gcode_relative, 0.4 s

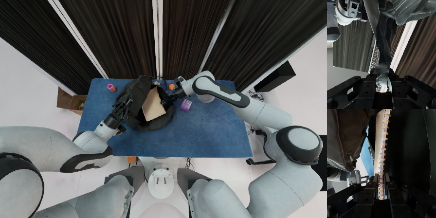R 518 6 119, -36 82 -45, 18 -41 -89, 10. L 451 190 255, 79 -57 23, 61 75 -26, 11. Camera 187 1 848, 36 0 -93, 4 -100 1

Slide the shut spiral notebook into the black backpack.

T1 G91 G1 X9.8 Y32.4 Z-6.5 A-2.9 B-1.4 C-0.2 S0.0
T2 G91 G1 X0.0 Y0.0 Z0.0 A0.0 B0.0 C0.0 S0.4
